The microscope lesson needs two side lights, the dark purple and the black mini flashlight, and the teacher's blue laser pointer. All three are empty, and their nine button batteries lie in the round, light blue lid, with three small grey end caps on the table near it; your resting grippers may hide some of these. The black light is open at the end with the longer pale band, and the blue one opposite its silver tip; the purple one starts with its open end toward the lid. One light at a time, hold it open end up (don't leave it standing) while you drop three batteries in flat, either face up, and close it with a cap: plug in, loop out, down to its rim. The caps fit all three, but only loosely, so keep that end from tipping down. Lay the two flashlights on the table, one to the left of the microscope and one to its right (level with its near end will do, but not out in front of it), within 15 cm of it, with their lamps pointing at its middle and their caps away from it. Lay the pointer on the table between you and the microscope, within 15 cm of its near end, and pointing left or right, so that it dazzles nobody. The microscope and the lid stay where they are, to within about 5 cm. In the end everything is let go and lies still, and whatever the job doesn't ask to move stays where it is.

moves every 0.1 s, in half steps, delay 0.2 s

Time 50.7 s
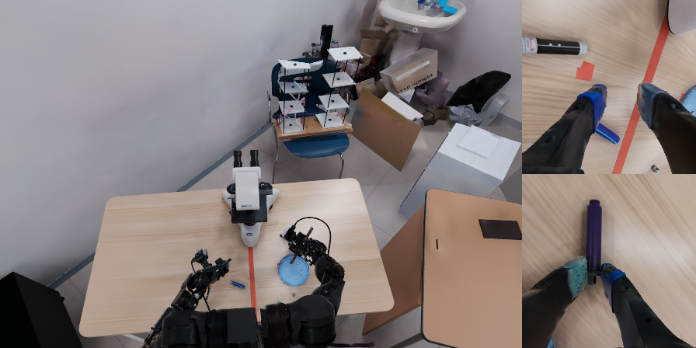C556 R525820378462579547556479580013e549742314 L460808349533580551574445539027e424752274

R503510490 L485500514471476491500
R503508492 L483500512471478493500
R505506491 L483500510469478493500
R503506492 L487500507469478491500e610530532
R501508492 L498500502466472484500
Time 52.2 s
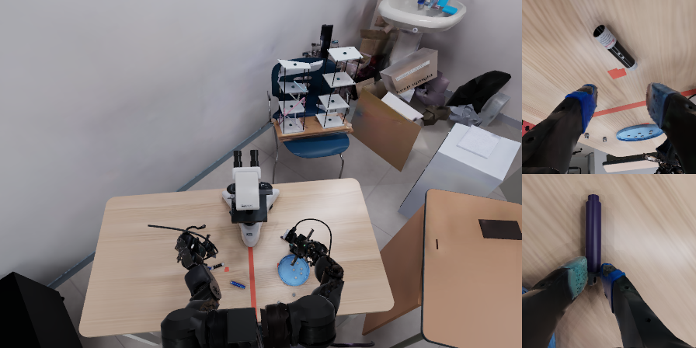C556 R526821376462580546555479581013e548742314 L447810352534594498527492596039e454750305

L498512502
L496514502
L496514502e503492512
L498506502e505492510
L502500504
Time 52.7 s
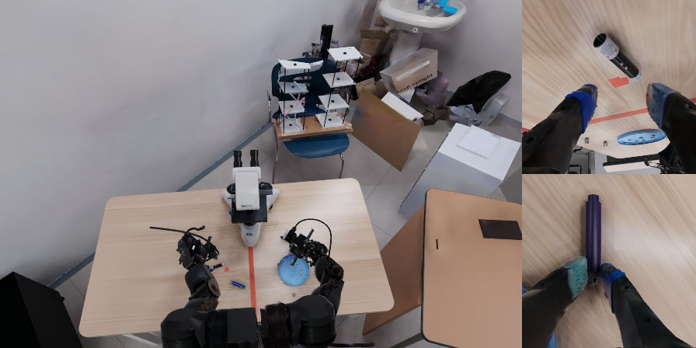C556 R526821376462580546555479581013e548742314 L448814351535594497527493596039e453749306

L508498503
L508498503
L508498503
L508498503
L506498503
hold
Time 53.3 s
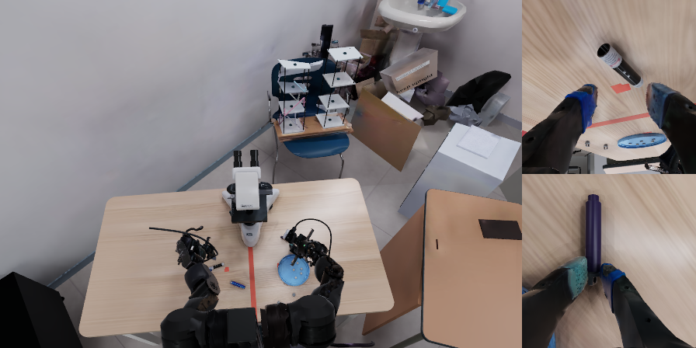C556 R526821376462580546555479581013e548742314 L447815351534594497527493596039e453749307

hold
hold
hold
R500500500500500500514 L506508499499490490495
R500500500500500500510 L512516501498480482495
R498494498500500500506 L508522499496476480500
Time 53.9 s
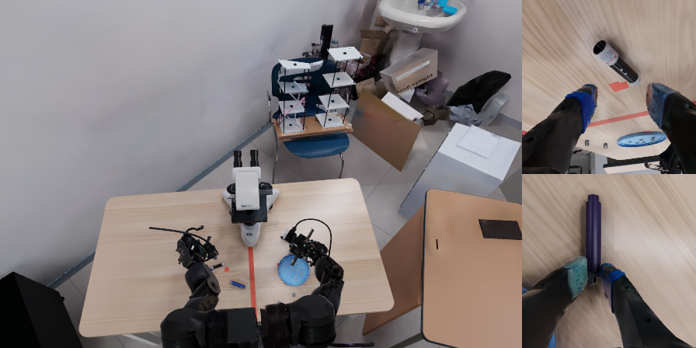C556 R526821376462580546555479581015e549742314 L448815352536593498527492596038e453748308

R497490494 L498524500494478485500
R493482495 L498518500495486492500
R494474501 L498512498498494496500
R491470507505500506500 L496508500
R489470511505502508500 L490508499
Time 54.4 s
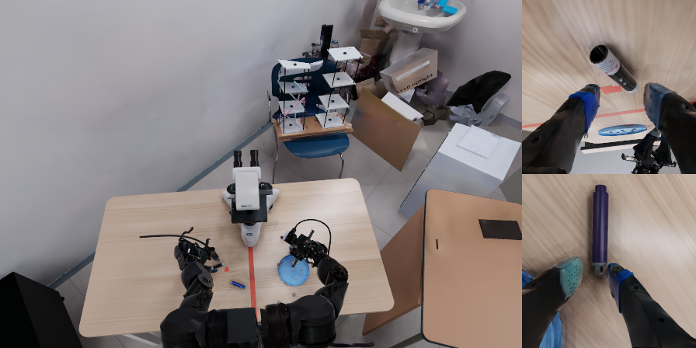C556 R527821374464583543553480582023e552741312 L451819352548588501512492599035e448747310

R489474509505502506500 L490506501
R491474509505502506500 L492508501
R491478509505502506500 L492506499
R493484511505502506500 L490502499498498502482
R493488511505502506500 L492502499500498502482
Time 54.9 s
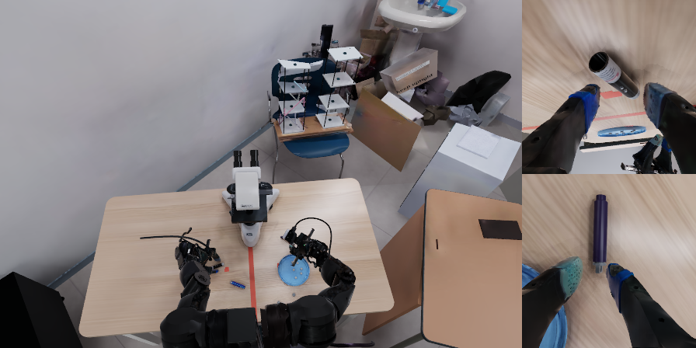C556 R527817374463582543553480582023e556739311 L452821352549587501512492599035e446745311

R493488509505502506500 L492502501500498502489
R493488511505502506500 L490502499
R493488511505502506500 L492500499
R495492509 L494500499
R497494506 L494500501
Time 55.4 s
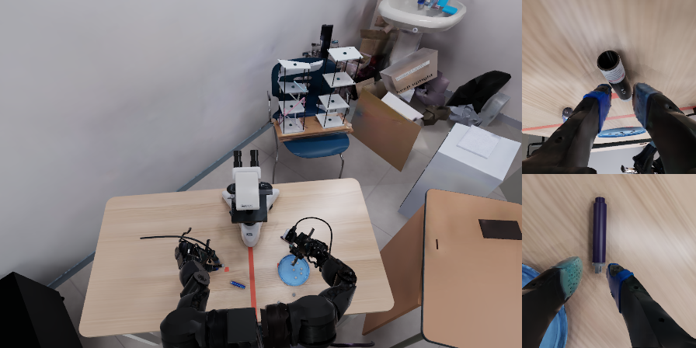C556 R526816374463582544554481582023e557739310 L451821352548588502512492599017e446745311

R496496504 L496502498503510510500
R498498502 L496502498506520517500
L502500500509526523500
L512500501510526521500e551508490
L506500499510526521500e547506489
